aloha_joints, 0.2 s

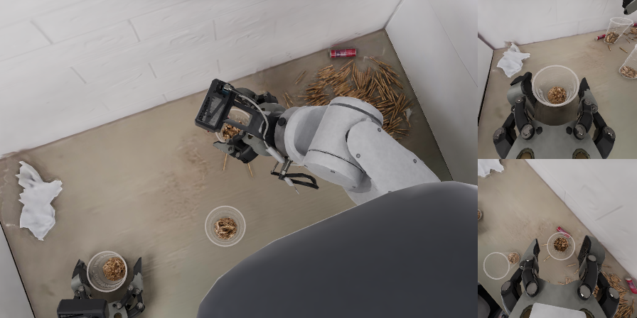R joints -83 -78 65 -111 -76 -17 63, 393 -24 96, 47 49 -73, 72 -70 -1, 78. L joints 126 -64 -78 -96 77 -1 33, 253 234 39, 92 -32 -21, -33 -95 1, 80. Camera 192 35 1024, 15 -6 -99, -35 -94 0
[2.206, -1.111, -1.357, -1.669, 1.349, -0.021, 0.571, 0.66, -1.445, -1.365, 1.137, -1.943, -1.327, -0.288, 1.102, 0.65]

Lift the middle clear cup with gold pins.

[2.268, -1.084, -1.386, -1.776, 1.334, -0.009, 0.527, 0.67, -1.451, -1.357, 1.134, -1.897, -1.342, -0.295, 1.045, 0.64]
